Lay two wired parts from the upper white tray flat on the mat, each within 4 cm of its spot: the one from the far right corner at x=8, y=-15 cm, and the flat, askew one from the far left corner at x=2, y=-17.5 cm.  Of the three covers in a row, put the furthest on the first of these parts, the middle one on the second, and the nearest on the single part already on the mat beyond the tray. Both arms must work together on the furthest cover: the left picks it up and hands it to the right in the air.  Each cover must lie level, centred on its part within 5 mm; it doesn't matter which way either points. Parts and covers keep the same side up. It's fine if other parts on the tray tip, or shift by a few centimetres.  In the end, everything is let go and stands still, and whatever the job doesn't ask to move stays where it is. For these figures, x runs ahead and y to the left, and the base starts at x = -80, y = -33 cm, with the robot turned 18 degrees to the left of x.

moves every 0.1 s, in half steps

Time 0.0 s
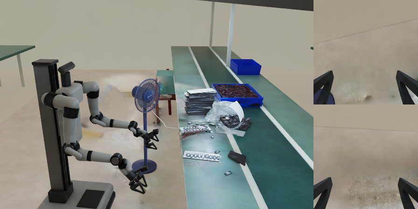C520 R484774617570568478488480403089e372716643 L502774758573568507485525404089e387716762

R500496502500498500500 L500494500 B500500502
R503488510500494500500 L500488498500504500500
R502484516498488502500 L497478494500506502500
R503476522498484502500 L495472495501508504500
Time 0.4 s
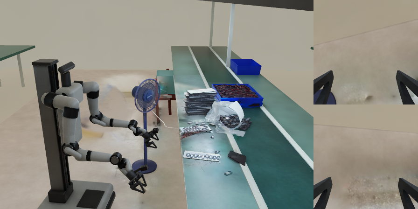C520 R484772617570569480493479402089e371716641 L502770758573568506484526405089e386716763

R502468532499478504500 L493462493499512504500
R501462534499474504500 L490456489499516506500
R501454538497468506492 L488446489501518506492
R500450542495464507492 L488438487501520506493
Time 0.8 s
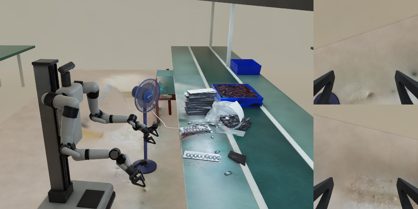C520 R483766624569572493513479403083e368713634 L501761757571571499474525407084e385714770

R504440542495462505493 L486426486501524508492
R504438542495462505500 L484422486501526510500
R502442542495462507495 L486412488501526508493
R502442544495460507500 L488406487501526506495
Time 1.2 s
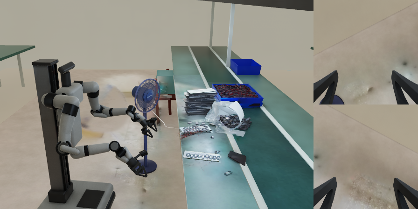C520 R483756633565576509539478411075e369705623 L497746753565575486456522413075e386708780

R501440540495462507494 L487406492503526506493
R501438540495462507500 L487406496503526508500
R502438542495462507494 L489406493501524508494
R502438544495462507500 L489404493503524506500
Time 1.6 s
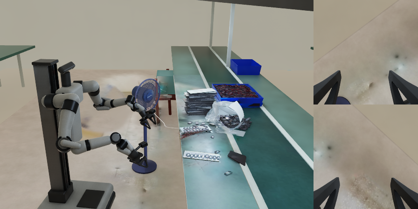C520 R482746642555580523562480424067e372695615 L494729751557578475440519422066e389697791

R502438542495462505494 L487404492503526506493
R504436544495460505500 L485406492503526508495
R502438542495460505495 L487406494503524508493
R504436542495460505500 L485404492501524506500
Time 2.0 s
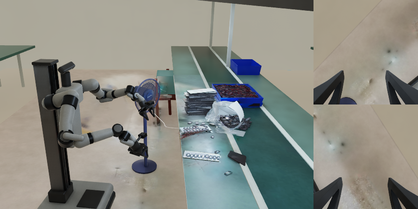C520 R481736650544583535579482442061e377685610 L491714749548581467427516433059e393685798

R503438540494462503494 L485402494501524506493
R503440540495462505500 L485404492503526508500
R501442540495462505494 L486404490503526506493
R502440542495462505500 L487402492503526506500
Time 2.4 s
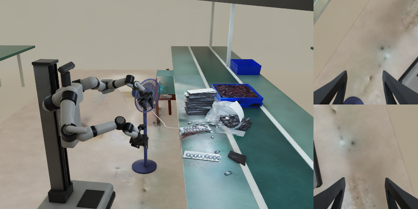C520 R481725659527586543594486468052e383674609 L488693747537583459415512449049e396666803

R502440544495460505494 L483412490501524508494e506404513
R503440548497460505500 L485412492501524506500
R501438548497460505495 L487412494503522506494
R499440551495460507500 L487418494503520506500
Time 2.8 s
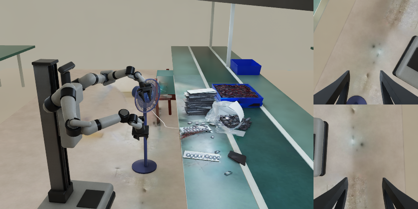C520 R480714667511588546599491495045e390667611 L484677745524585454407506464041e397651804

R501444548495462505495 L489424493503520504495
R501446548497464505500 L491426495502518502500
R500452542497466505495 L489436495501516504495
R499456540497468505500 L489442493501514504500
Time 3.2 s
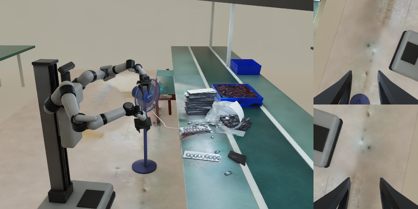C520 R479705673497589545599495516039e396663615 L482666744516586452403504475036e398643803

R499460536496472503500e530450524 L493448495502512502500
R499464534496476503500e527442523 L493454491500514502500
R502464528498480500500 L493460495500512502500e497458490
R504464528500480500500 L494466497500510502500e495456491
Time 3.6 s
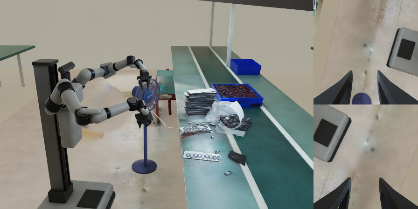C520 R479699679487590542594499533037e401654619 L480658742509587451401501484034e399637801

R499474524498484502496e517464520 L493466495500508502500
R499480520498486502500e513456518 L498466498
R502480516498490498500 L495480497502504500495
R504482516499494496500 L495492497500504502495e493474495
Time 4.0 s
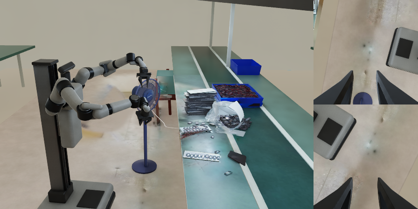C520 R478696681482590540592501539033e403649622 L480653742507587451401500487031e399633800

R502492512 L498496500e491476495
R501496508e503482506 L498488500
R501496508e503482506 L500486502
R501496506 L502490500
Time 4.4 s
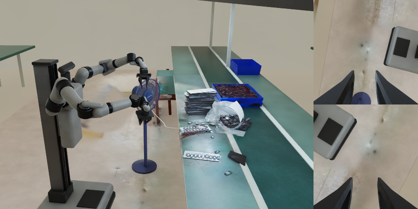C520 R478695682482590540592501540033e404647623 L479654742505587451401499488029e398631800

R503496506 L502492500
R503496508 L502492500
R501496506 L500494500
R501496506 L500492500
R501496508 L500494500
R503496508 L500494498
R503496506 L500494498
R501496506 L500494500
R501496506 L500494498
R503496508 L500494498
R503496508 L500494500
R501496506 L500494500
R503496506 L500492498
R503496506 L500494500
R501496506 L500494500
R501496506 L500494498
R503496508 L500494498
R503496508 L500492498
R501496506 L500494498
R503496504 L500494500
R503496506 L500494500
R501496508 L500494498 B505500500
R501496506 L500494498 B510501501
R503496506 L500494500 B515501502
R503496506 L500494500 B518501502
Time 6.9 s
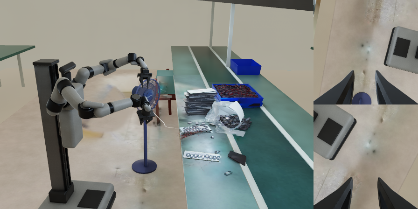C520 R480695682482590540592501540033e406647622 L481654742505587451401499488029e400631800

R501496506 L500494500 B519501502
R501496506 L500492498 B519502502
R503496508 L500492498 B519502502
R503496508 L500494498 B519502503
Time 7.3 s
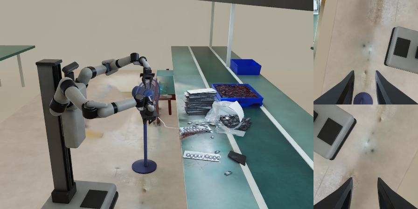C520 R485695682481590540591501541033e411647622 L486653742505587451401499487029e404631799

R503496506 L500494498 B519502503
R501496506 L500494498 B519502502
R501496506 L500496500 B519502502
R501498504 L500496500 B519502502
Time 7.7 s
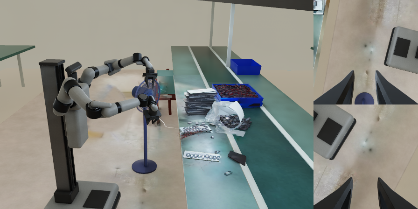C520 R491695682482590540591501541033e416647622 L491653742506587451401499487029e409630799

R501498504 L500496498 B520502503
R501498506 L500496498 B520502503
R501498506 L500494500 B520502503
R501498506 L500494500 B519502502
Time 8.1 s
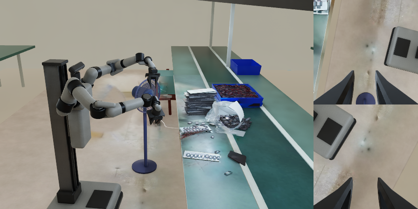C520 R496695683481590539591501542033e422647622 L495653743506587451401499486029e413630799

R500498504 L500496498 B519502502
R500498504 L500496498 B519502502
R500498504 L500494500 B519502502
R501498506 L500496500 B519502503
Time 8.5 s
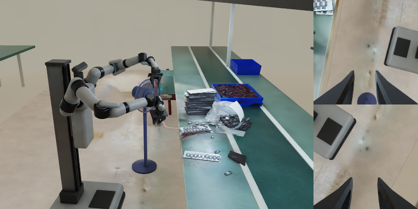C520 R500695683481590539591501542033e426647622 L500653743506587451401499486029e417630799

R501498506 L500496498 B519502503
R500498504 L500494498 B519502502
R500500504 L500496498 B519502502
R500498504 L500496498 B519502502
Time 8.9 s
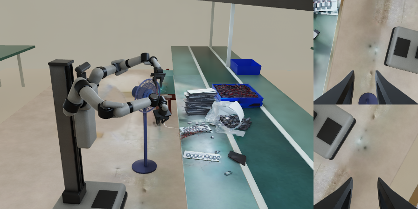C520 R506695683481590539590500543033e432647622 L505653743506587451401499486029e422630799

R500500504 L500494500 B519502502
L500496500 B519502503
L500496498 B519502503
L500496498 B519502503
